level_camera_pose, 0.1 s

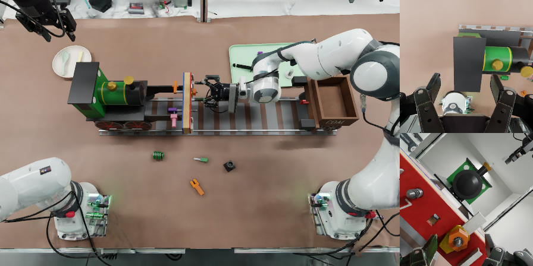R -26 886 527, -100 -2 3, 3 -77 64, 67. L -438 583 536, -1 100 -1, 100 1 4, 70. Camera 1039, -1 94 35, 100 1 0
R494721382400498503503423564067 L391646384499600499600501504070

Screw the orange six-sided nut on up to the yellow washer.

R495722381400500501501402519076
